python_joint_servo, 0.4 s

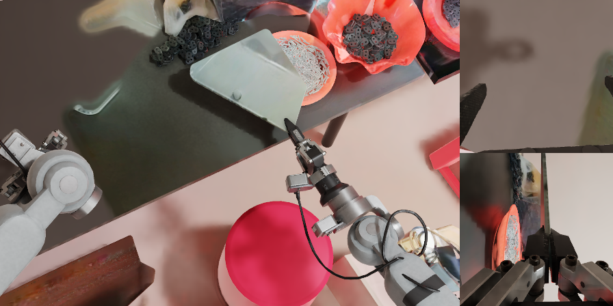R joints -80 59 15 98 -66 -1 17, 508 -193 81, 96 27 0, 0 0 100, 5. L joints -1 -34 44 -110 -126 -1 -88, 531 328 146, 45 36 -82, 62 -78 0, 100. Camera 105 35 1200, 31 -8 -95, -25 -97 0
right.servo_j([-1.403, 1.026, 0.269, 1.716, -1.144, -0.009, 0.305])
right.gripper.move(0.005)
left.servo_j([-0.014, -0.588, 0.772, -1.923, -2.198, -0.024, -1.528])
left.gripper.move(0.100)

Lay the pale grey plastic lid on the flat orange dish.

right.servo_j([-1.397, 1.016, 0.290, 1.704, -1.129, 0.000, 0.303])
right.gripper.move(0.000)
